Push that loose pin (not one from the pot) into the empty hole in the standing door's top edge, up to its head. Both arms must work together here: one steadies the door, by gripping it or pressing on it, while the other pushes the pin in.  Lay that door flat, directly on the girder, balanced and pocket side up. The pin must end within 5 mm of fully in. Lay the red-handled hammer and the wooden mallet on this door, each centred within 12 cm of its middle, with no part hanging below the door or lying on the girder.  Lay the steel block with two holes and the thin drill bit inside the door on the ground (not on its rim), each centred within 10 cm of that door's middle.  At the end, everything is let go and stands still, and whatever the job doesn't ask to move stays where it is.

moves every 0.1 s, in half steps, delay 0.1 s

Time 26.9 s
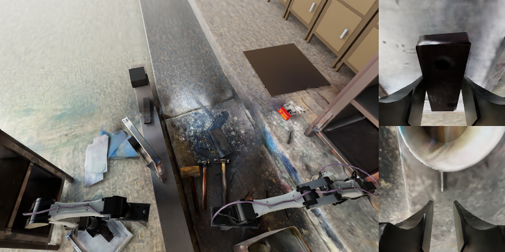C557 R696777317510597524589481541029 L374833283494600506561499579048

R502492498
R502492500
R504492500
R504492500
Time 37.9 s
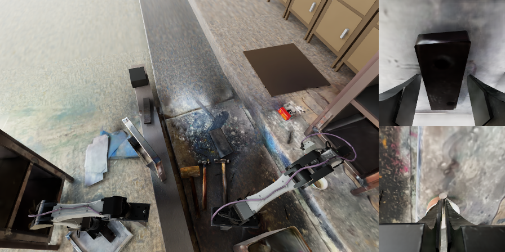C557 R673759358508590543585471543004 L374841282495600506561498579066

R490422583525502488496 L508508501
R484420591527502488496 L508508501
R490420581525502488496 L508508501
R486418585525500488496 L510494499
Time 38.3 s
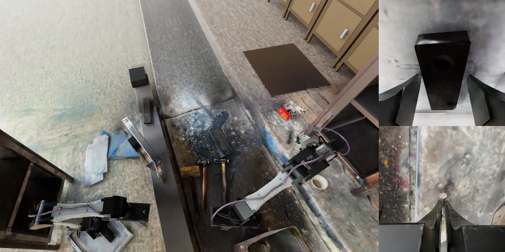C557 R669758369507587549585469543004 L374841282495600506561498579066

R484418585527500490496 L510478499
R478416592528500492496 L506464498
R484418579525500490496 L502462498
R480416580528500492496 L480450495
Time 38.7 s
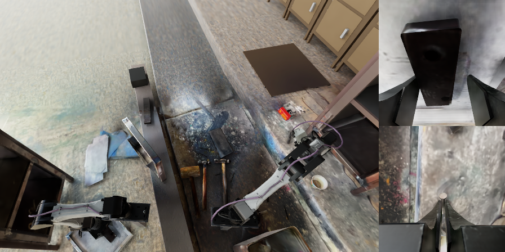C557 R664756379505584554585467542004 L378840282497600506561497579066

R476412582528500492496 L478444496500500506500
R470410588530500494496 L476438496500500506500
R477412578528498492496 L476448496500500506500
R471412578528498492496 L478450496
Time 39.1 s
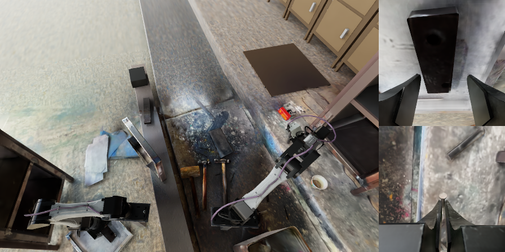C557 R658754389503580560584466542004 L377834282497600505561498579066

R467410576530498494496 L484448497
R462408585530498496496 L488440497
R469408576528498494496 L484450497
R467406576530496494496 L482450497
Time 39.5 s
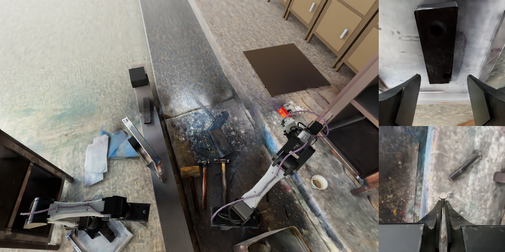C557 R650753398499577564584466542004 L377828282496600505561498579066

R463404577530496496496 L484448499
R456402581532496498496 L490442501
R465406571530498496496 L488450499
R457406571530496498496 L486450501
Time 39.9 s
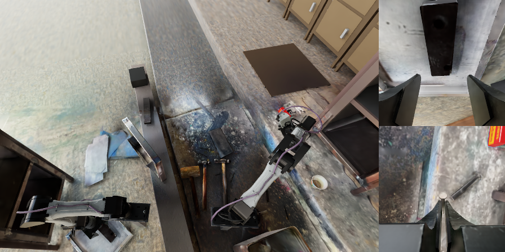C557 R642750408494572569584466543004 L376822282495600505561499579066

R455404569530496498496 L488450501
R447400576530494500496 L492442503
R456402565528494498496 L488452503
R453398566530494500496 L486452505502504502500
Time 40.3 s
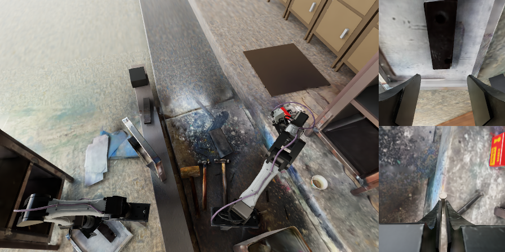C557 R634749415490568572584467544004 L376817282495600505561499579066

R449396566530494500496 L487450509
R441394570532494502496 L489444511504506500500
R450398562530494500496 L487452511504506502500
R444398560530492502496 L483452519506510502500
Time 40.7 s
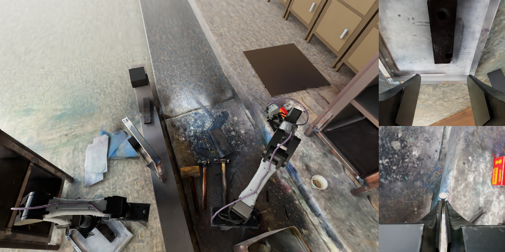C557 R625746422484564575583468545004 L374812282495600505561499579066

R442398558530492502496 L484450527508514501500
R434396561530492504496 L482444535512518499500
R446398554528494502496 L480452533512516501500
R440394552530492504496 L477456544516522501500
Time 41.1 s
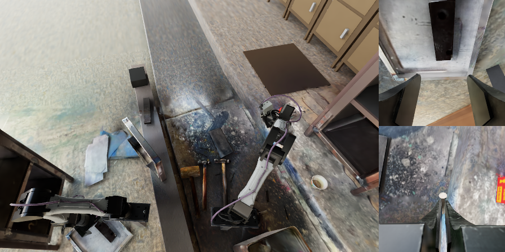C557 R615744428477559577583470548004 L373806283496600506563498578066

R437394551530492504496 L478456556518528501500
R427392551530490506496 L469452566522534500500
R439394546528492504496 L464456557520530505500
R435392545528490504496 L458458557522528504500
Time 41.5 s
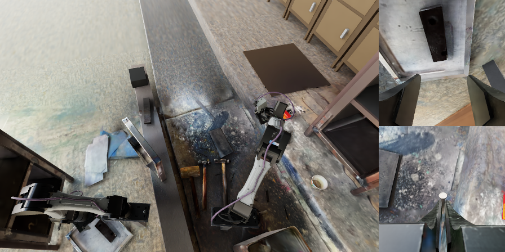C557 R604742433471555578582472550004 L371802289499599511571493571066

R433392543528490506496 L462458561522530504500
R423390544531490508496 L461456571524534504500
R435394539528490506496 L464458563522530504500
R430394537528490506496 L466456565524530504495
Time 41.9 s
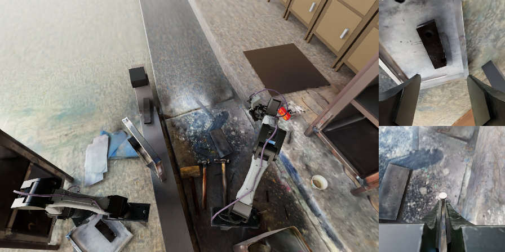C557 R594739437464550579580474554004 L368799295501598518578489561066

R428390535529490508496 L469452568524530504495
R420388536529488508496 L467448576526534504500
R432392531528490506496 L469452568524528504500
R428390527529488508496 L473448568524528504500
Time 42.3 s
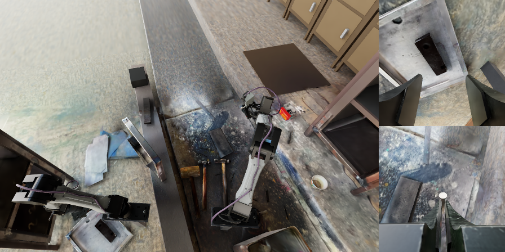C557 R582736440457546578579477557004 L365796302504597524585484550062

R425388523527488510496 L477446572526530504500
R417386524529486510496 L478440582528534504500
R431390523527488508496 L475444572526528504500
R425390519527488508496 L479442574526528504500
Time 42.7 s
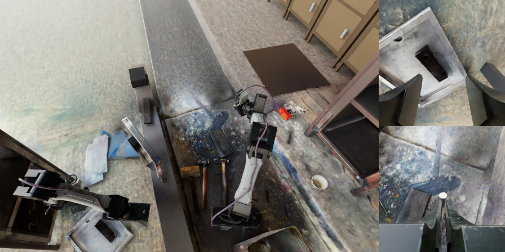C557 R571733442449541576576480562004 L363793309507595531590481539062

R423390515527488510496 L485438575526528504500
R415386514527486512496 L488432585528532504500
R429390513527488510496 L485438575526528504500
R424388509527486510496 L487434575528528504500
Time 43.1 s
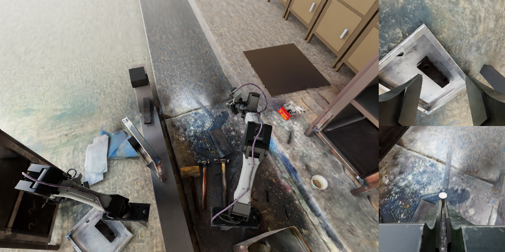C557 R559731443442536573573483566004 L362788317511592536594478526062

R422388505525486512496 L491432577528528502500
R412386502525484512496 L496424586530532502500
R426390503525486510496 L493430577528528504500
R424390499525486510496 L500426578530528504494
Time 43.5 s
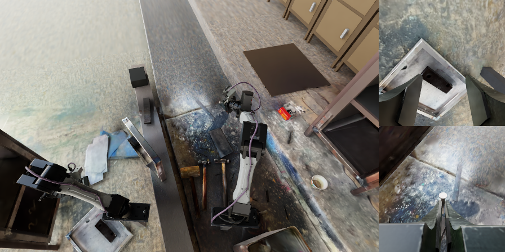C557 R547728444435532569569486571004 L362783325516589542596476514062

R423390495525486512496 L505424578530528502494
R415388492523484514496 L506416588532532502500
R427392493525486512496 L502424578530526502500
R425390489525484512496 L507420578530526502500
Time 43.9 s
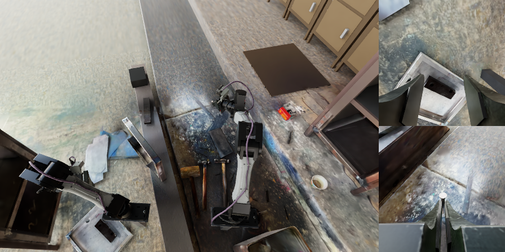C557 R536725442428527564564489576004 L363777333522586547597475500057

R425388485523484512496 L515416577530526500500
R417386482523482514496 L520408585534530500500
R429390485523486512496 L513416577532526502500
R426392479523484512496 L517412575532526502500
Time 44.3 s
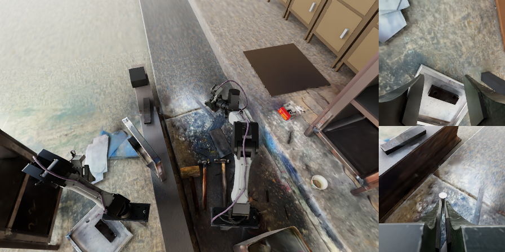C557 R524722440422523558558492581004 L364771341528582550596475488057

R426392475521484515496 L523408575532526500500
R418390470521482517496 L528398584534530500500
R432394477521486515496 L523408575532524500500
R430392471521484515496 L529406572534524500500
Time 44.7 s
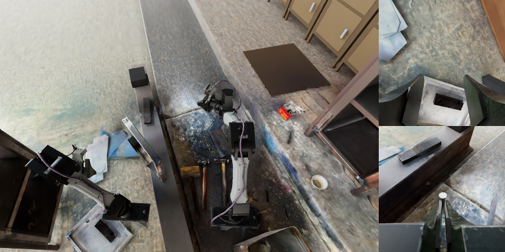C557 R513719436416519551551495586004 L367764349534577554594476475057

R429392467521482515496 L537402570534524498500
R421390461519480515496 L542394577536528497500
R433394467521484513496 L533402570534524500500
R433394461519484513496 L537398568534524498494
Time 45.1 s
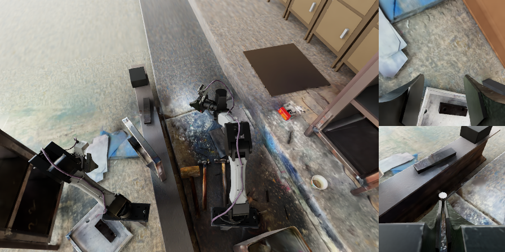C557 R502716432411514544544498590004 L371756356541572556590478463057

R433394457519482515496 L545396563534524496494
R426394451519480517496 L551388571536526495500
R439400460519484515496 L544398561534522496500
R439400454517482515496 L546396559534520496500
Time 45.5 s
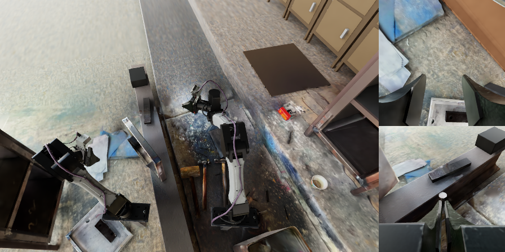C557 R491713426407511535535500594004 L376749363548567557585480452051

R438398450517482515496 L550392555534520494500
R432398443517480515496 L558384560536524493500
R444402450517484515496 L550392555534520496500
R444400446517482515496 L554390550536520495500
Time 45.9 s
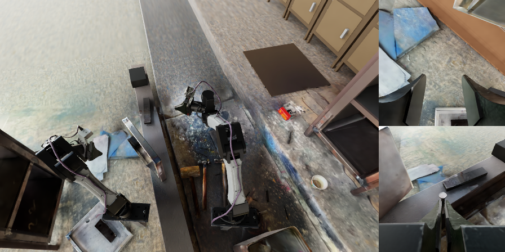C557 R481710420404507526526503597004 L381740369554561558580483443051

R446400442515482515496 L557388546536518493500
R439400434515480515496 L564380550538522493500
R448402444517482515496 L555390544534518494500
R447404438517482515496 L561392542533518492500
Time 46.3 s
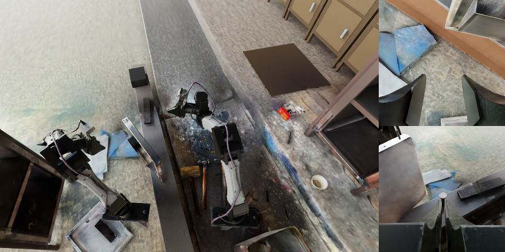C557 R472708412401504516516505599004 L387732374560555558574487434051

R451406435515482515496 L567392539533516492500
R447406428513480515496 L575386545535518489500
R456406439515482515496 L565392540533516492500
R455408435515482515496 L559406540530512492495
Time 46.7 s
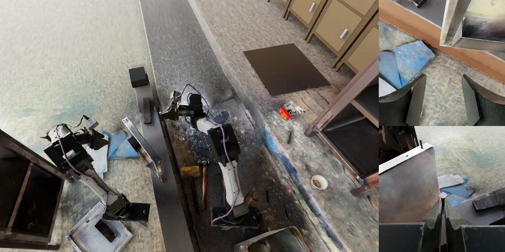C557 R462705402400501504504507600004 L396723380567548557568491427051

R457410431513482515496 L555422536528510492495
R450412421511480515496 L561430540526508492500
R459414433513482513496 L551436535524506494500
R458418439513484513496 L549450539522502494500
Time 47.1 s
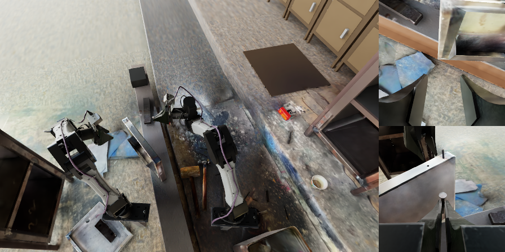C557 R456703394400499495495509599004 L402720383570545555565494424047

R464422448513488513496 L547462539520500495500
R465424452515490515496 L547470541518500495500
R471426462515494513496 L539464537520502495500
R472434474515498513496 L524456530520502497500
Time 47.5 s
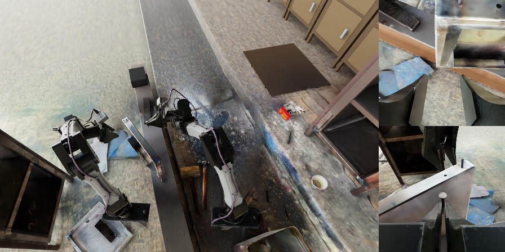C557 R449702387401497487487510599004 L407721386570545555564493424047

R477442486513500511496 L516452521520502497500
R477446490513502511496 L515452515520502497500
R477448494513504511496 L517454513520502497500
R476450498513504511496 L519454511520504497500
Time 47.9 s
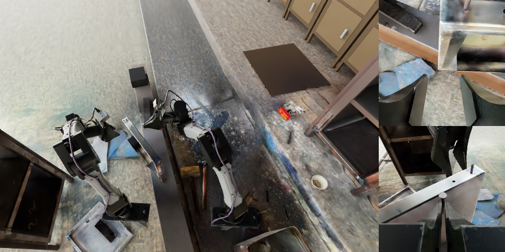C557 R446702383401497483483509598004 L407721388569544557565494424047

R476452502513506511496 L519452511518504495500
R476456508513506511496 L517456511516504495500
R477462510513508511496 L513470509512504495500
R481466511511508511496 L506486506506502498500
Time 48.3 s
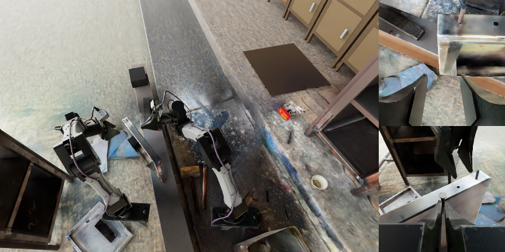C557 R444700382402496481481508598004 L409717389571540558564498424047

R483470513509510509496 L502494504
R487470515509510509496
R489466515511510509496
R489466515511510509496
